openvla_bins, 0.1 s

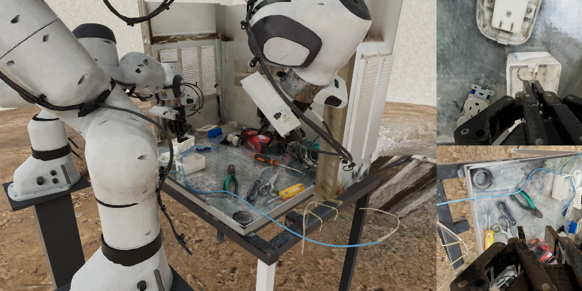R 117 -23 710, -24 54 81, -54 -77 35, 32. L -169 -23 1329, 6 89 45, -83 -21 51, 8. Camera 520, 0 -93 -37

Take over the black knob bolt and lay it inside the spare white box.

128 128 128 128 128 128 93 128 130 129 128 128 128 0
